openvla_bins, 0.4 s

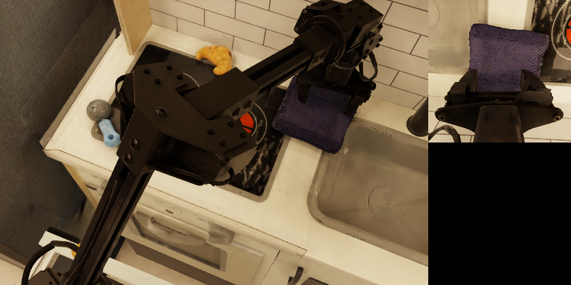R 159 -63 612, 2 43 90, -95 -29 15, 56. Camera 565, 0 -45 -89

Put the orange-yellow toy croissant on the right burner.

89 116 137 125 133 148 206
